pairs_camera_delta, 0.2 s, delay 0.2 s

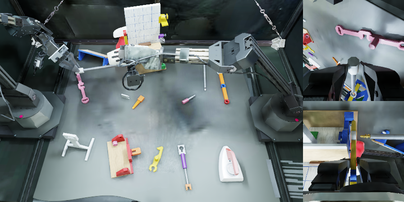R -95 -191 916, -13 -18 97, -98 18 -9, 10. L -304 -130 941, 59 69 42, -17 -41 90, 20. Camera 810, -1 -54 -84

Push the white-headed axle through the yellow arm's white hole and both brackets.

R: position x=+3 y=+1 z=+0 rotation rx=+0.0 ry=+0.0 rz=+0.3 grip=-10 | L: position x=+3 y=+0 z=+0 rotation rx=+0.0 ry=-0.2 rz=-0.3 grip=-20
